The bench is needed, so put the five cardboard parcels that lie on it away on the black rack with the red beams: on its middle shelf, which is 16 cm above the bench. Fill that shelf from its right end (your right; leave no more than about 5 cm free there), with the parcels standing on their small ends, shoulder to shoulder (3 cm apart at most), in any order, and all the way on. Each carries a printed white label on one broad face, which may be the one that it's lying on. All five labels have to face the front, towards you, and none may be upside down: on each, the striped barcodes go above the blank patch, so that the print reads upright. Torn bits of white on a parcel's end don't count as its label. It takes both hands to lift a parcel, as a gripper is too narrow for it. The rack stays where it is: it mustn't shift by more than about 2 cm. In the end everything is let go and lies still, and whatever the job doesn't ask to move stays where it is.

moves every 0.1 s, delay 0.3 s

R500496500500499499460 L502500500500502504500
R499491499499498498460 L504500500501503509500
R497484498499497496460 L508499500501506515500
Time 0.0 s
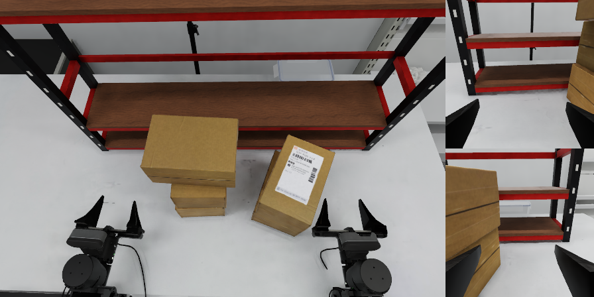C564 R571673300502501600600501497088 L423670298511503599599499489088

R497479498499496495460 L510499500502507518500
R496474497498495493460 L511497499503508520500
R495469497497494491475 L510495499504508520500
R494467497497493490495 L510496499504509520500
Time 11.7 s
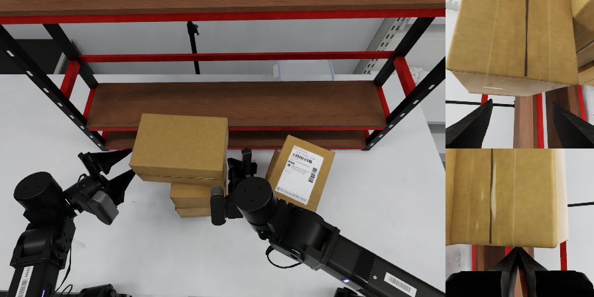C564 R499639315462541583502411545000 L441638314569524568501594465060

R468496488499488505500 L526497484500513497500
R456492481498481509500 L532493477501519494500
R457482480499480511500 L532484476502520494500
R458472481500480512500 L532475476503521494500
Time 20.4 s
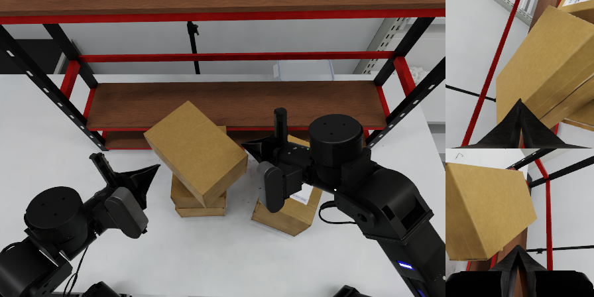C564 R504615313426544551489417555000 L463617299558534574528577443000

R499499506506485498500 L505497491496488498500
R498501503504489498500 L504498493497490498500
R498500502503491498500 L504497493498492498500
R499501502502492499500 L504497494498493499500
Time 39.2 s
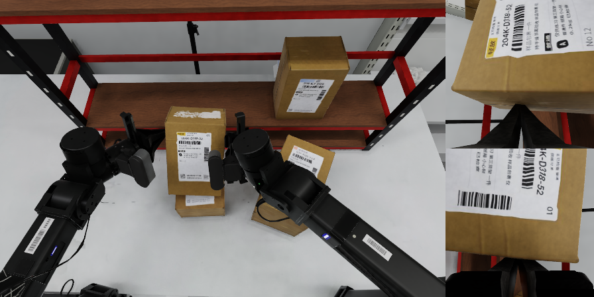C564 R497638329459548578497414551000 L462631327569531565498591459000

R467482473502484510500 L527490471501515495500
R466469482502484511500 L527476479502516494500
R471457488502484510500 L533464485501516494500
R476447495504485510500 L539453491502516494500
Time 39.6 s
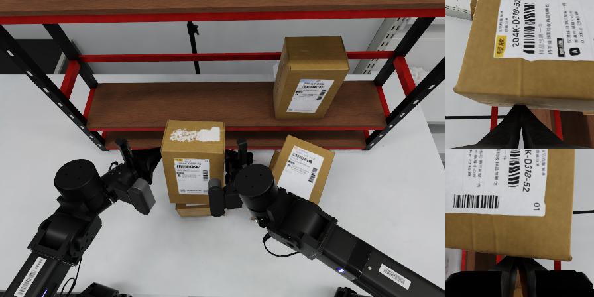C564 R496637319458540582499410543000 L462631317567526570498594467000

R481440503505485510500 L545445499503515494500
R482440509505485509500 L548445504502515494500
R479452512504484509500 L547457507502515494500
R473464512504481509500 L544468508501515495500
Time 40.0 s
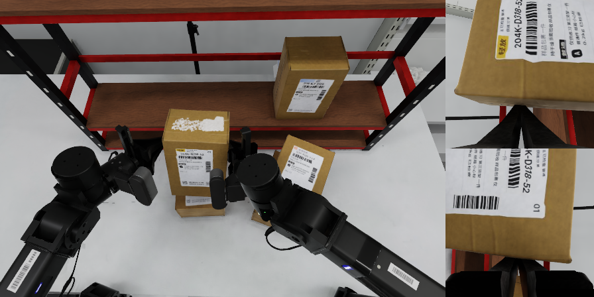C564 R499629321461540583498409542000 L464624319566527570498594466000

R470472513503480508500 L543474509501514495500
R464478501503479508500 L537478498502515495500
R464480502503478509500 L538480499503515494500
R465480510504478509500 L542479506503515494500
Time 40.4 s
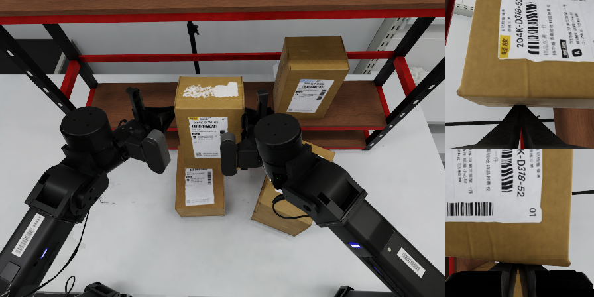C564 R507615335469536588500407538000 L472611331565528571498594465000

R467480517505479509500 L546478513504515494500
R461481504504478509500 L540480500504515494500
R459482505505478508500 L540482500504516493500
R460483511505478508500 L544481506504516493500
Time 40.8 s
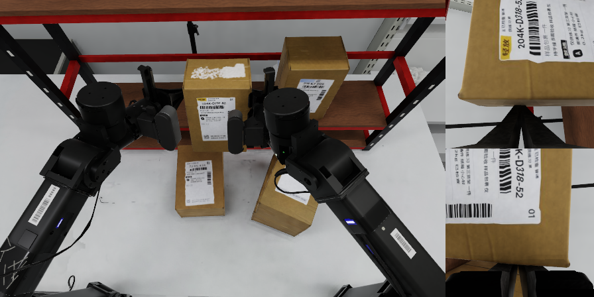C564 R511613343471535589500407537000 L475609339564529571497593464000

R461485516505478508500 L547483510504516493500
R456486506504477509500 L542484500504516494500
R453486500504476509500 L540484494504517493500
R452486499504476509500 L541483493505517493500
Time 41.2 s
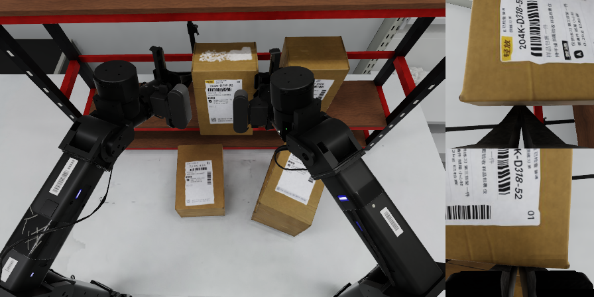C564 R515612355475534591500406535000 L480609352563530572497593464000

R452488500504476508500 L542485493504518493500
R451489497503476508500 L541485491504518493500
R450488493503476508500 L541484487504518493500
R450487491503476509500 L541483484505518493500
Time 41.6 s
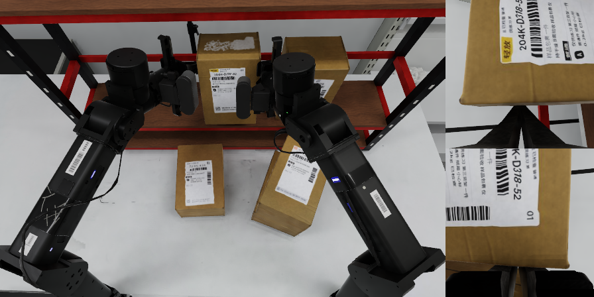C564 R517613363476533591500406534000 L481610360561530573497593464000

R449487490503476509500 L541483483505519493500
R449487491504476509500 L541483483505519493500
R449487491504476509500 L542482483505519493500
R449486490504475509500 L542482482505519493500
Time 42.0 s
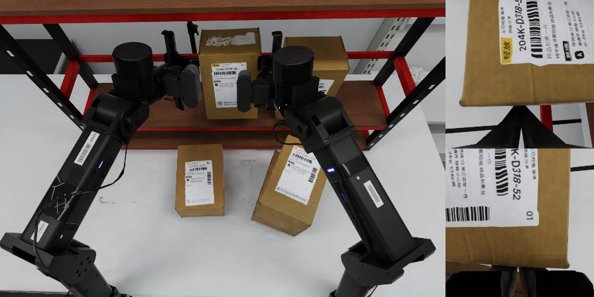C564 R518613367477534591500406534000 L482611364561530574498593464000

R448485487504475508500 L541481479505519493500
R448485485504475508500 L541480477504519493500
R448485484503476509500 L541480476504519493500
R448486483503476509500 L541481475505519493500
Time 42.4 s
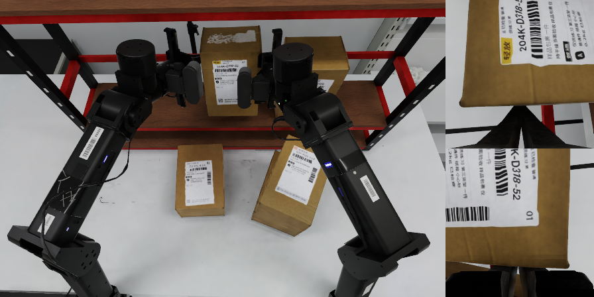C564 R518614369477534591500406534000 L483612366560530574498593464000

R448486483503476509500 L541482475505519493500
R448486483503476509500 L541482475505519493500
R448486483503476509500 L541482475504519493500
R448487483503476509500 L541482475504519494500
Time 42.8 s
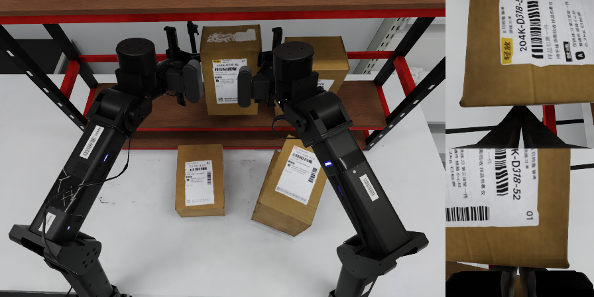C564 R518614370477533591500406534000 L483612367560530574498593464000

R447493488503475509500 L541489480504519494500
R447500494504475509500 L542496485505519493500
R447500495503476508500 L542496487505519493500
R447497494503476508500 L543493487504520493500
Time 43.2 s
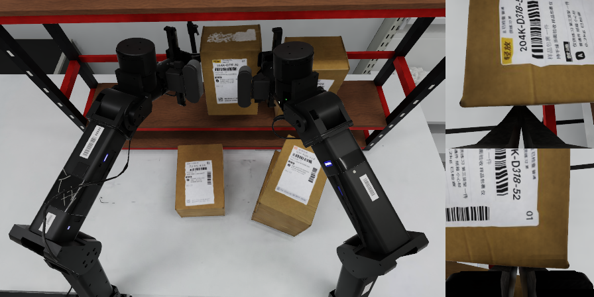C564 R518614370477533591500406534000 L483612367560530574498593464000

R450499490502477507500 L539495483503518494500
R455503488502479507500 L536499480502517495500
R459505479501480506500 L532502472501516495500
R462506472500482505500 L528504466500514496500
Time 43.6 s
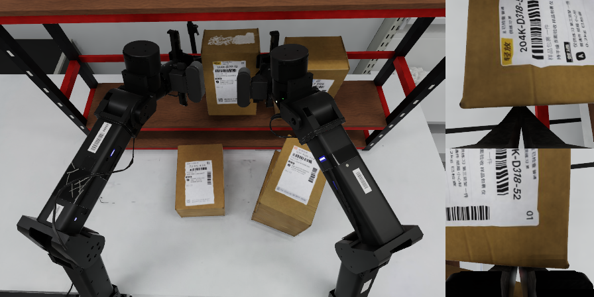C564 R518620374477534591499406535000 L482617371559531574498593463000

R476505477499488502500 L516505473499508498540
R491504485499495501500 L504505485499502499540
R502501490500497501500 L498508493503501499540
R512499492500499500500 L490506499508499499540
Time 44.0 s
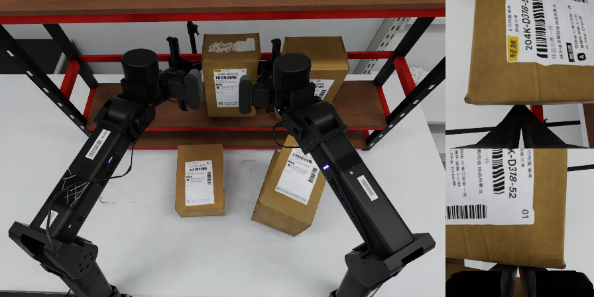C564 R518621371475533591500406534000 L482618368561529574498593465000

R512495481 L492507502509498499540
R510492470 L496510504508498499527
R506492478 L499506503505498499511
R504493477 L500506502505498499500
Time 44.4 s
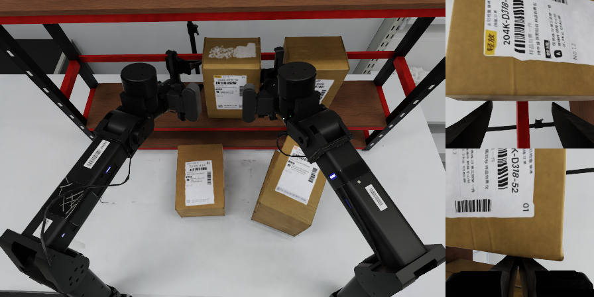C564 R519623366473534590499406535000 L481623364562529573497594465060

R506496471 L500509502505498499500
R504494477 L500508502504498500500
R506495486499501501500 L514504500503500499500
R507502490497502501500 L528504497502502499500
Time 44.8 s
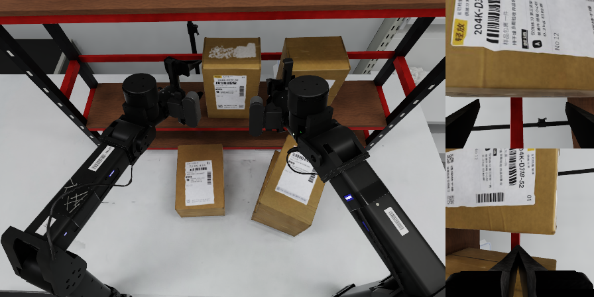C564 R522621355473534590499406535000 L480628364562524575498596471087

R506502492497501501500 L523505498
R506500491497502502500 L529503497500503499500
R508501489497502502500 L534500498
R509501487496502502500 L543499495500503498500
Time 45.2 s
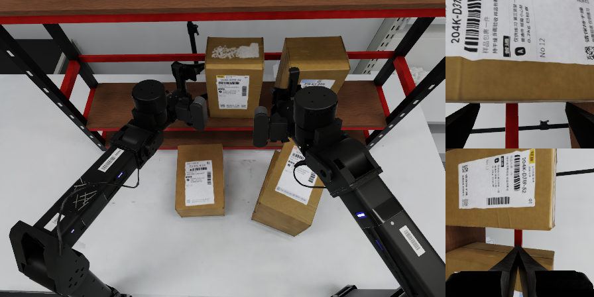C564 R524619349473535590500407536000 L485631364562522576497597474087

R509500487496502501500 L546499492499505498500
R507501490497502501500 L534500493499504498500
R509500487496502502500 L533499494500503498500
R511500484495502502500 L539499493500504498500
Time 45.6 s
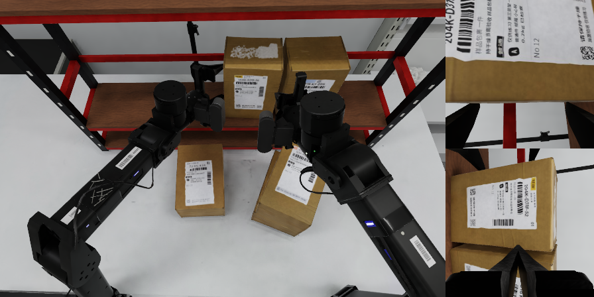C564 R526619345474537589502408539000 L494631364563522575497597475087

R513502481494503502500 L547499491500505498500
R513502481495503502500 L551499488499506498500
R513502481494503503500 L550500489499506498500
R513503481494503503500 L548500490499505498500
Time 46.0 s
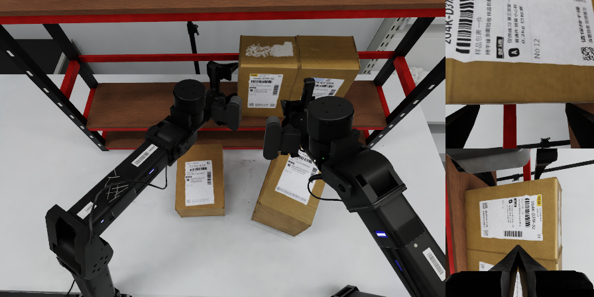C564 R529620340475542587505410544000 L505631365562522576497597475087

R514503480494503503500 L547500490500504498500
R514503480494503502500 L547500490499504498500
R513504481493503502500 L550500486499506498500
R512505483493503502500 L551501482499508497500
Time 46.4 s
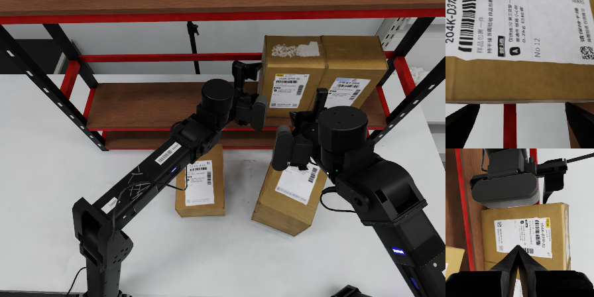C564 R533620332476547585509414550000 L519631365563522575497597474087

R509502487496502502500 L543501483499508497500
R509501486496502503500 L536502480499510497500
R511503483495502504500 L530502478499511498500
R510506484494502503500 L513501489500506499500
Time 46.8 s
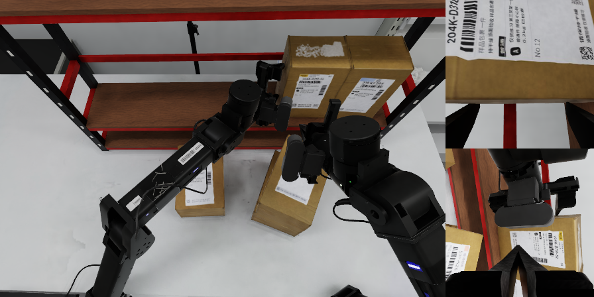C564 R538622326479553582512418556000 L532631363564522574497597474087

R507505488495501503500 L500501498500500499500
R505505491495501502500 L489501505500496500500
R505504491496501502500 L479500513500492501500
R508506488495502503500 L480500505497496500500
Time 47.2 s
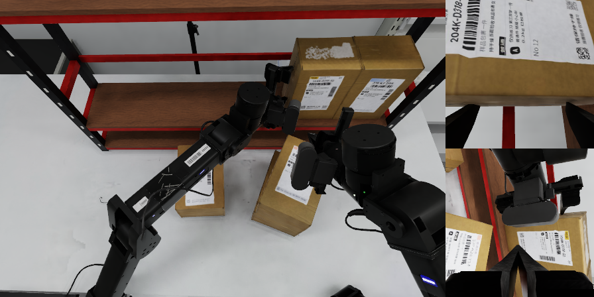C564 R542623320479557580516422560000 L536631361566521572497596474087

R510507486494502503500 L484501494493502499500
R510510485493502503500 L491501481488509497500
R509512486493502503500 L493503475485512496500
R509512487493502504500 L493505473484513496500
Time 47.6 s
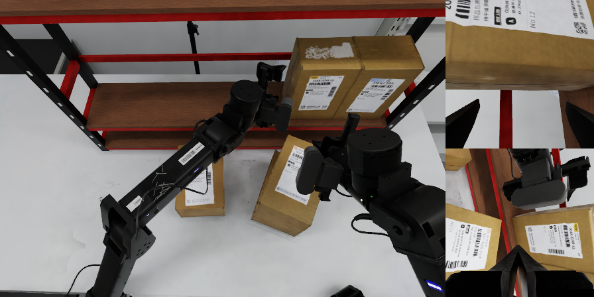C564 R544625318479560577519425563000 L531632363563524574496596472087

R509512487492502504500 L493507474483513497500
R509513488492502504500 L494506473483514497500
R509514488492502504500 L494507472483514497500
R509514488493502504500 L494506472483514497500
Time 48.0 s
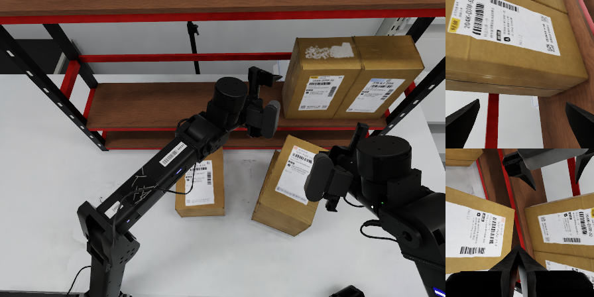C564 R548630312480566572524432569000 L527632354576534556493589455087

R508514488493502504500 L495506472483514498500
R508515489493502503500 L495506471483514498500
R508515489493502503500 L495504471483514497500
R509515489493502504500 L495502471484514497500
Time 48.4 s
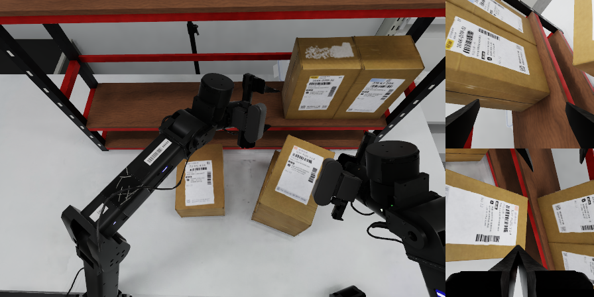C564 R552635309480572567529439574000 L525634345585540535487580441087

R508515489493502504500 L495502472484514498500
R504510493495500503500 L497501482490509499500
R503509493496500502500 L498504485491508499500
R504509493496500502500 L497505485490508499500
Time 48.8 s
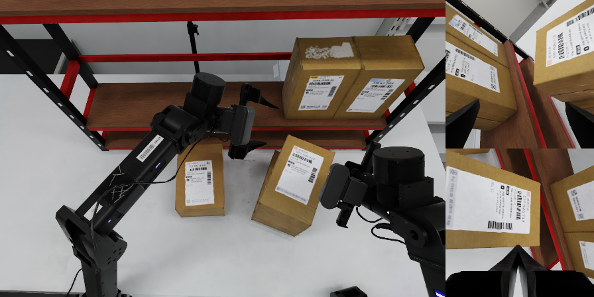C564 R556641305480576561534447577000 L522636334590542509476566429087

R505509493495500502500 L497505484490509499500
R502505495497499502500 L498503491494505500500
R501505495498499502500 L499503492495504500500
R501506495498499501500 L499503492495504500500
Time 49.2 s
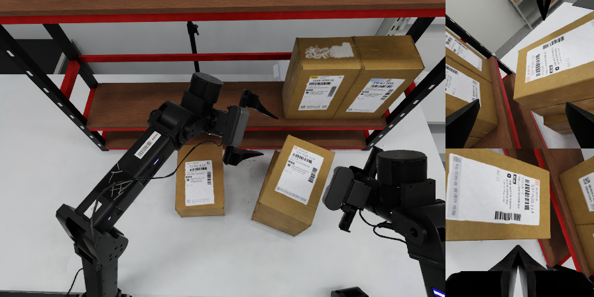C564 R558645303480580557538452580000 L521636327591540492468556424087

R501505495498500501500 L499504492495505499500
R501504495498500501500 L499504493495504500500
R502504495498500502500 L499503493495504500500
R502505495497499502500 L498503492495504500500
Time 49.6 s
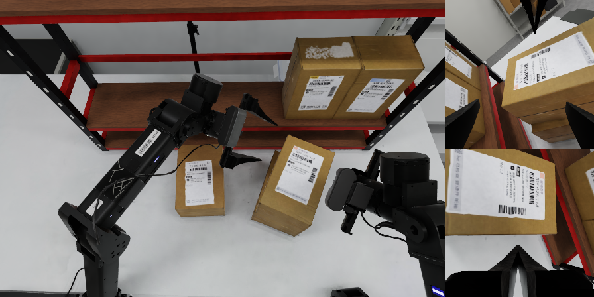C564 R559647302479581555539456581000 L520636323591538482463550422087

R500504495498499502500 L499503494496503500500
R499502496 L500503498
R499500497 L500502500
R498499498 L500502501
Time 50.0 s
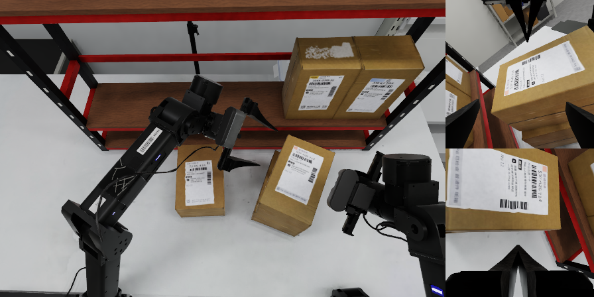C564 R561649301479582553541458581000 L520637320590536474459545421087

R498499498 L501502501
R499499498 L501502501
R499499498 L500502501
hold
hold
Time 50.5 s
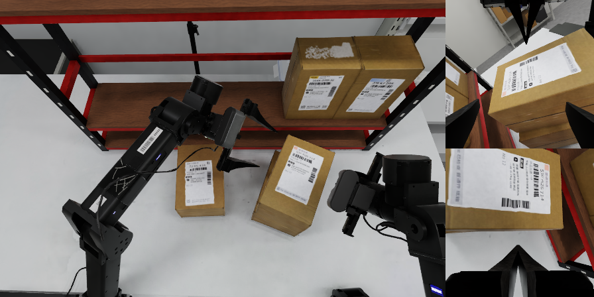C564 R561650300478582552541459582000 L519637320589536473458544421087

hold
R499504501497500501500 L501508500497500502500
R498508501495500502500 L502515500493500503500
R497512502493500503500 L503523499488500506500
R496514503492500504500 L504525497486500507500
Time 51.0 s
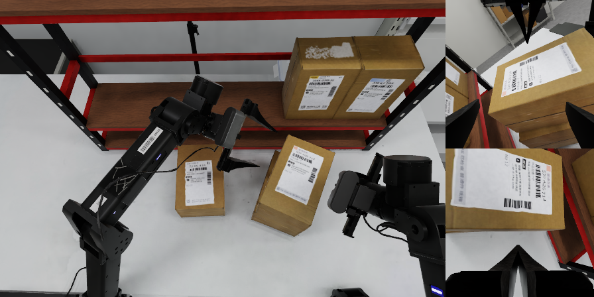C564 R560650300477583551541460582000 L520638320589536472458544421087

R495516503491500505500 L506528495484500508500
R495518503490500506500 L508529494483500508500
R495518502490500505500 L508525493484500507500
R495518502490500505500 L507521494486500506500
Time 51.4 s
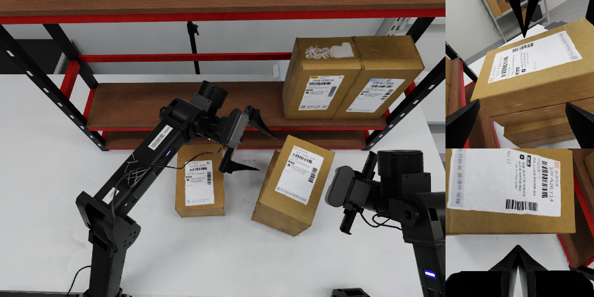C564 R559654301474586544541469586000 L521647321587538468456530415087

R487509504495499506500 L511507488491502501500
R478500507500497508500 L516498482494504498500
R472491509504495511500 L520489476496506494500
R464485512506492516500 L521484471496509492500
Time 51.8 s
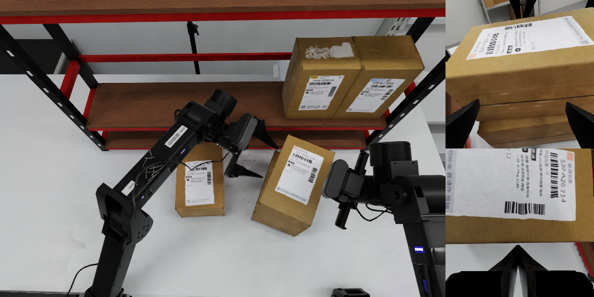C564 R557659302469588535542480588000 L523656320583540462454511412087

R464477512507491517500 L520474471497510490500
R464469512508490518500 L519464470497510489500
R456460512513489516500 L511455470502509487500
R449454512518487515500 L503450470507508486500
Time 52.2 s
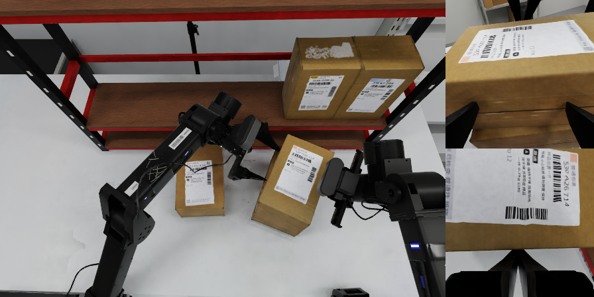C564 R555660302469589533543482588000 L525657318583539460454507411087

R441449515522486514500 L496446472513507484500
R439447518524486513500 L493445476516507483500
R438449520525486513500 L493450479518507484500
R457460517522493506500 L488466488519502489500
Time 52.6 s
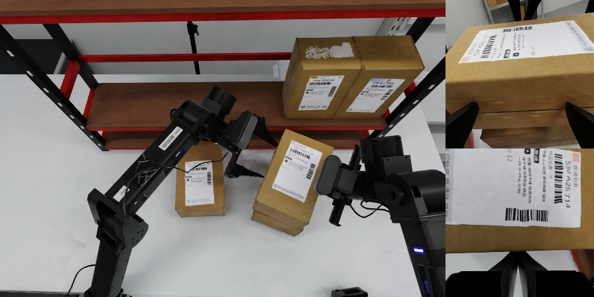C564 R552653303471588538540474588000 L522649318585541466457516411087

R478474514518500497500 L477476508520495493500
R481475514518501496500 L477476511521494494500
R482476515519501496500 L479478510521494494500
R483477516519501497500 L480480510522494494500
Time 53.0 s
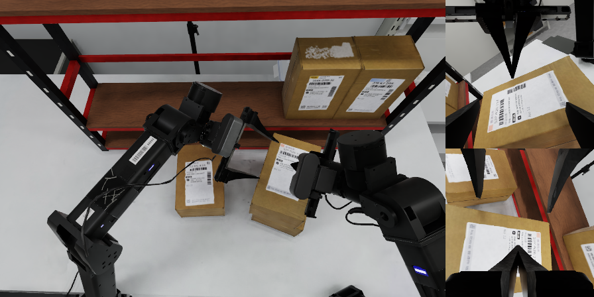C564 R532637309456571555529453584000 L517632312590533470458543420087

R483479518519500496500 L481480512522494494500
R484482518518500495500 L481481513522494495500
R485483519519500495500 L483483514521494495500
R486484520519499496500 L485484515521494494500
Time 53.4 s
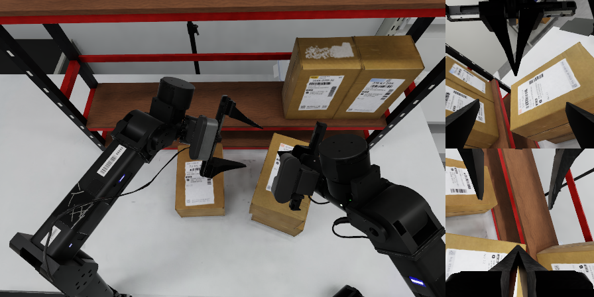C564 R525629313457560567525436573000 L510625315594531484467563430087

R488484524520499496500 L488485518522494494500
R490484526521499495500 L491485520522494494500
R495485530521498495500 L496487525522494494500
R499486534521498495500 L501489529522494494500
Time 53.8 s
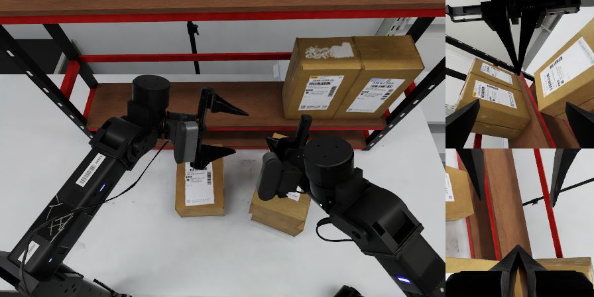C564 R518623320457544579518419555000 L503618320597526500478583449087

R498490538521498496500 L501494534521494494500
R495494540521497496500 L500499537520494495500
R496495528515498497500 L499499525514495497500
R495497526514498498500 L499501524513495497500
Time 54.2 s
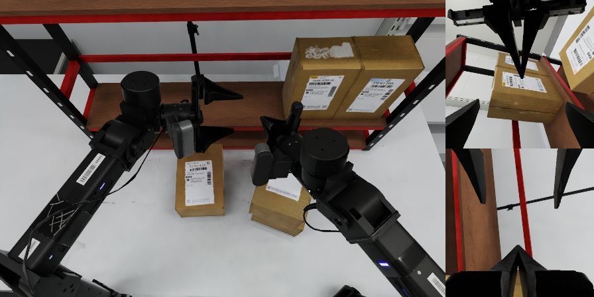C564 R516619330457529585511408537000 L501614328598517511487594469087

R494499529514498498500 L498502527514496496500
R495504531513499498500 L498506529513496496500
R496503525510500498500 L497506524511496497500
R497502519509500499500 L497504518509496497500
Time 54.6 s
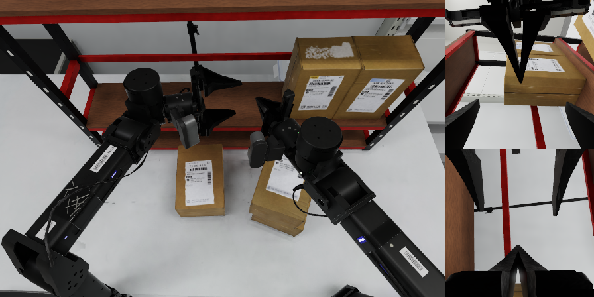C564 R514617341454513588506402518000 L502615338598509518493599488087

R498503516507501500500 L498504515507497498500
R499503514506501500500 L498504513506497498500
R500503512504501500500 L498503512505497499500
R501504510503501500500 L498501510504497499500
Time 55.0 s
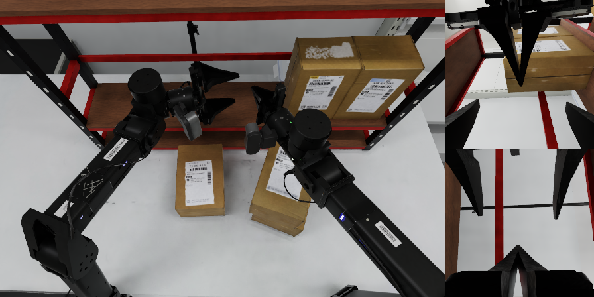C564 R512619352452503588502400504000 L501618348597502522498600503087

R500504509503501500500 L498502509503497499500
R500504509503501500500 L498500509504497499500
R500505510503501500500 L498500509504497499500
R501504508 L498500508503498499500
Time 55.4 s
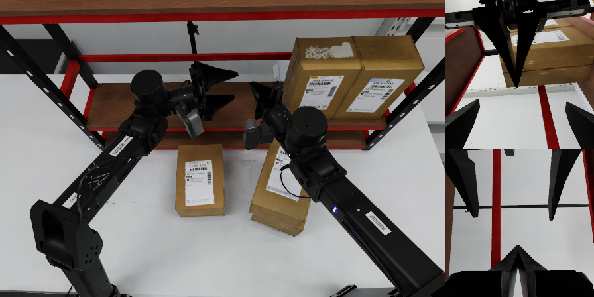C564 R512620355452499588502400500000 L501620351597500524499600507087

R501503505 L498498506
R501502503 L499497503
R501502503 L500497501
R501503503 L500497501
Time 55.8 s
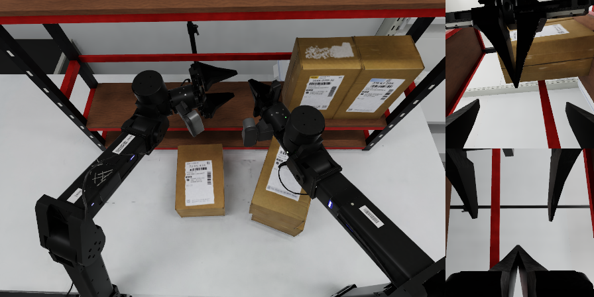C564 R511621358452496587501400496000 L501622353597498525499599511087

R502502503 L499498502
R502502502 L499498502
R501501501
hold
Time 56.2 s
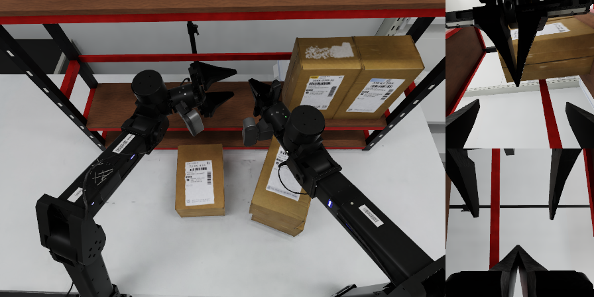C564 R511621358452496587502400496000 L500621354597497525500599512087

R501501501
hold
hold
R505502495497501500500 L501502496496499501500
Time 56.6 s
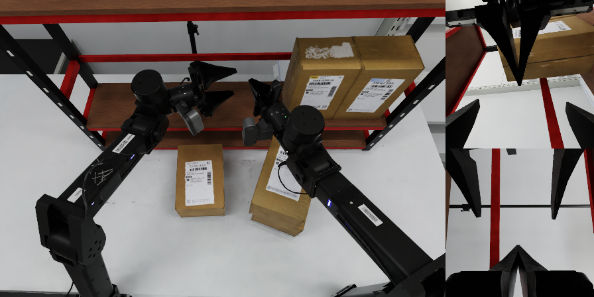C564 R511621358452495588502400496000 L500621354596497526500599512087

R509503490493502501500 L502505493492499502500
R514504484488504501500 L504507488487500504500
R518506480486505501500 L506510484484500506500
R520512476483505501500 L506513482481500507500
R520514475481505502500 L506514481480500507500
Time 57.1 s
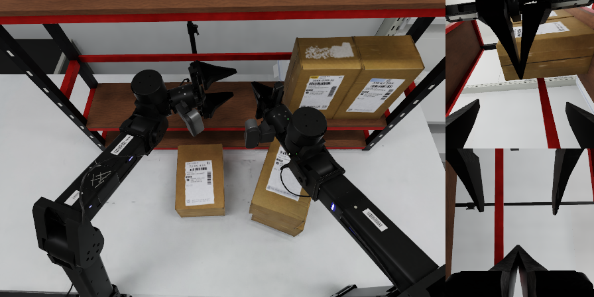C564 R514622356454500589502400501000 L500621353596500528498600507087

R521515473480505502500 L506514481479499507500
R522515473480505502500 L507512480479499507500
R523512472481506502500 L507510479479500507500
R523511472481506502500 L506511479479500507500
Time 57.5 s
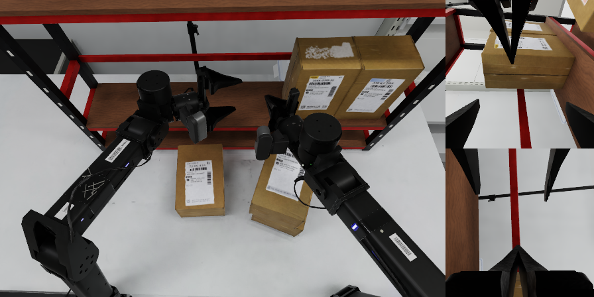C564 R522626347460518590504402521000 L503625347595515527489598484087

R523512471481506502500 L505512479479499507500
R523513471481506502500 L506512478479499507500
R523512471481506503500 L506511478479500506500
R523512470481505503500 L506511478479500506500
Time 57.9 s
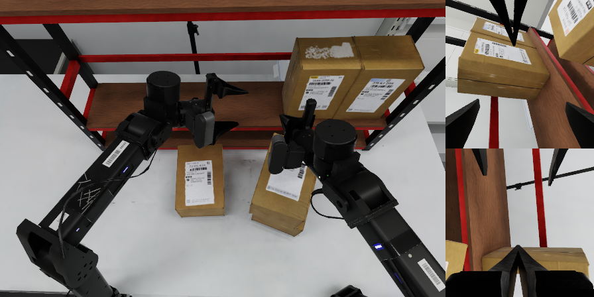C564 R530631337467539586509410544000 L505629341593530522481590460087

R521513469481504503500 L506514479478499507500
R520513468481504503500 L506514478478499507500
R520514468481505503500 L506513478479500507500
R519514468481505503500 L506513478479500507500
